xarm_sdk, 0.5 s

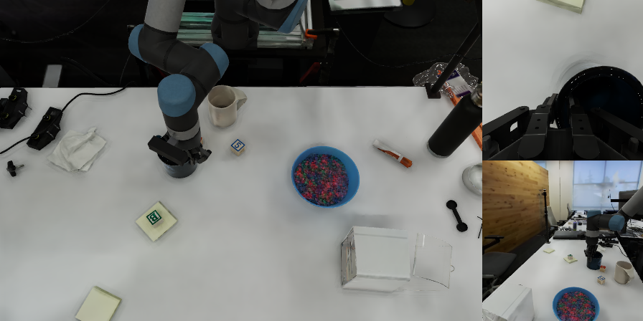R 455 -115 79, 0 -1 -100, -50 -87 1, 13. Camera 964 19 1060, -45 0 -89, 0 100 0
arm.set_servo_cartesian([455.3, -114.9, 78.5, 179.7, -0.1, -30.0])
arm.set_gripper_position(131)

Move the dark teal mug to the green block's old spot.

arm.set_servo_cartesian([456.3, -114.5, 94.1, 180.2, 0.0, -30.0])
arm.set_gripper_position(1)
